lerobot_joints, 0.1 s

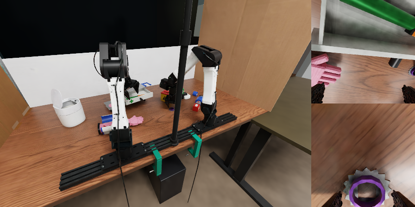R joints 21 98 49 -35 8 65, 275 -172 21, 13 -12 -98, -70 -72 0, 46. L joints -17 107 91 -71 17 -39, 334 100 157, -4 -28 -96, 38 -89 25, 68. Camera -386 284 528, 77 -37 -51, -43 -90 0
{"right_j1.pos": 21.2, "right_j2.pos": 98.1, "right_j3.pos": 48.7, "right_j4.pos": -35.3, "right_j5.pos": 8.4, "right_j6.pos": 65.1, "right_grip.pos": 48, "left_j1.pos": -16.6, "left_j2.pos": 107.3, "left_j3.pos": 91.5, "left_j4.pos": -71.1, "left_j5.pos": 17.2, "left_j6.pos": -39.1, "left_grip.pos": 72}

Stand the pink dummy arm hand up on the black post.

{"right_j1.pos": 21.4, "right_j2.pos": 94.9, "right_j3.pos": 51.9, "right_j4.pos": -39.3, "right_j5.pos": 8.4, "right_j6.pos": 65.1, "right_grip.pos": 48, "left_j1.pos": -17.8, "left_j2.pos": 101.9, "left_j3.pos": 86.5, "left_j4.pos": -71.1, "left_j5.pos": 10.2, "left_j6.pos": -14.1, "left_grip.pos": 72}
